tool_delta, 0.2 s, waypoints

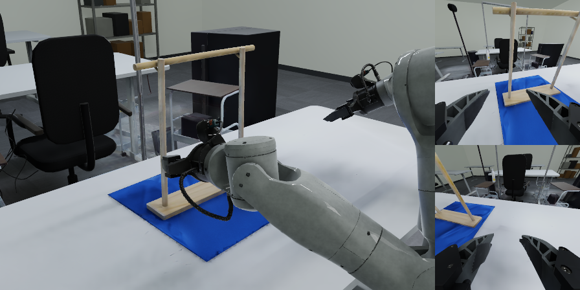R 345 386 1154, -73 54 42, 52 5 85, 56. L -66 344 758, -47 29 84, 88 2 48, 72. Camera 552, 0 38 92, 100 0 0

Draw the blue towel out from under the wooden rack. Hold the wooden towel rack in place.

R485445544495483501495 L508511551503500500495
